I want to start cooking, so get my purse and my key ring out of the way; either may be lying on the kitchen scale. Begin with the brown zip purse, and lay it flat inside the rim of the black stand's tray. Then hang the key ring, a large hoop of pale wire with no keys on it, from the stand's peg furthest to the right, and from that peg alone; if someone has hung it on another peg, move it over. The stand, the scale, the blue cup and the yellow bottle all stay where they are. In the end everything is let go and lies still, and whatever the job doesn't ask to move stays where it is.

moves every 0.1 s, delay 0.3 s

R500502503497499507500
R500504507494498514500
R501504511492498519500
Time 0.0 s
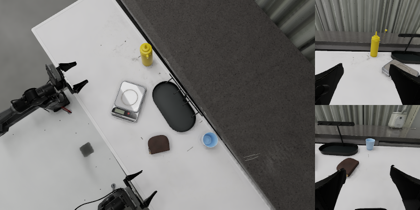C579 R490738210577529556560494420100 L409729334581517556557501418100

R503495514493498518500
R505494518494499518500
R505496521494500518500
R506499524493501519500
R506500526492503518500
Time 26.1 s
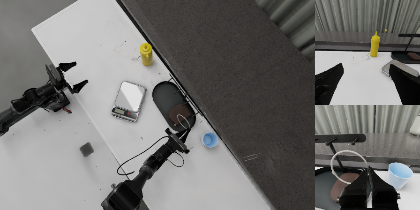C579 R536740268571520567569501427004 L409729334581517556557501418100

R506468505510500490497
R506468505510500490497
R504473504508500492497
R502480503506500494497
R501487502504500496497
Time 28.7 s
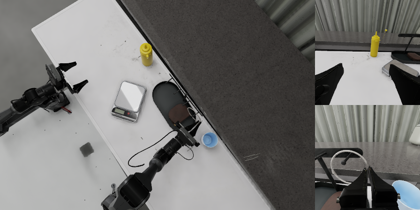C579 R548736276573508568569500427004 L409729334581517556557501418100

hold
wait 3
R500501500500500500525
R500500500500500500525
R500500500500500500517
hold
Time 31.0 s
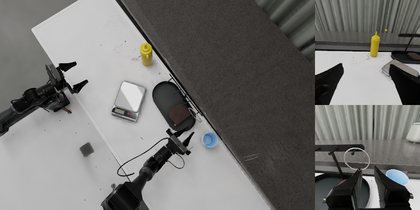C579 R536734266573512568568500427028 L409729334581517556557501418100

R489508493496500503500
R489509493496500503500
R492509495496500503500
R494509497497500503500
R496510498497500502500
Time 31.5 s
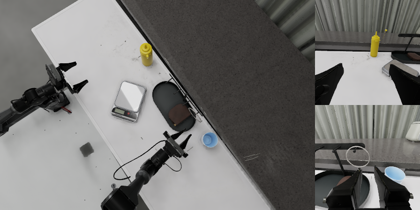C579 R533734264572514568568500427028 L409729334581517556557501418100

R496510498497500502500
R496510498497500502500
R496509499497500502500
R497508499
R498505499
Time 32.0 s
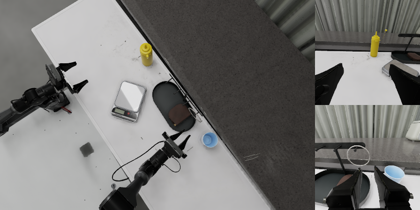C579 R532734263572515568568500427028 L409729334581517556557501418100

R499504500
R500502500
hold
hold
hold
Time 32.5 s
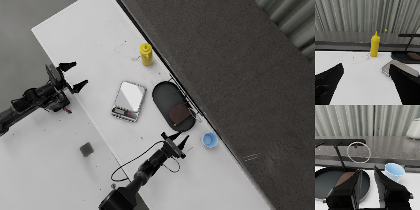C579 R531736263572517567568500427028 L409729334581517556557501418100

hold
hold
hold
hold
hold
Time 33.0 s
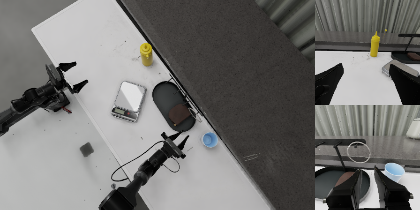C579 R531736263572517567568500427028 L409729334581517556557501418100

hold
hold
hold
hold
hold
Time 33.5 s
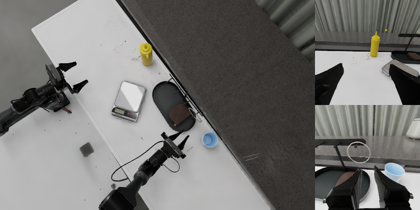C579 R531736263572517567568500427028 L409729334581517556557501418100

done
